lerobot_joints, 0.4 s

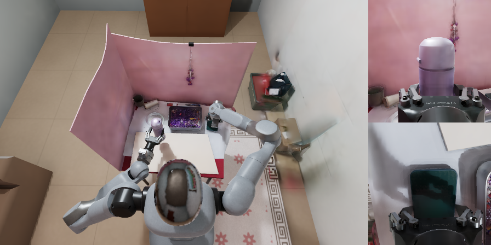R joints 26 57 -91 78 -28 25 -48, 604 -221 15, 26 -4 -96, 15 99 0, 85. L joints 93 -38 -13 -139 -39 10 -33, 447 153 222, 96 -25 -15, -25 -97 0, 69. Camera -84 -18 1294, 47 1 -88, 2 -100 0
{"right_j1.pos": 25.7, "right_j2.pos": 57.3, "right_j3.pos": -90.7, "right_j4.pos": 78.2, "right_j5.pos": -28.0, "right_j6.pos": 24.9, "right_j7.pos": -48.4, "right_grip.pos": 84, "left_j1.pos": 93.1, "left_j2.pos": -38.4, "left_j3.pos": -13.4, "left_j4.pos": -139.1, "left_j5.pos": -39.0, "left_j6.pos": 9.6, "left_j7.pos": -33.3, "left_grip.pos": 67}

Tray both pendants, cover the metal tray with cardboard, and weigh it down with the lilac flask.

{"right_j1.pos": 24.2, "right_j2.pos": 57.1, "right_j3.pos": -89.8, "right_j4.pos": 78.0, "right_j5.pos": -29.4, "right_j6.pos": 24.5, "right_j7.pos": -47.9, "right_grip.pos": 100, "left_j1.pos": 87.9, "left_j2.pos": -40.4, "left_j3.pos": -15.2, "left_j4.pos": -139.0, "left_j5.pos": -42.8, "left_j6.pos": 15.3, "left_j7.pos": -36.6, "left_grip.pos": 27}
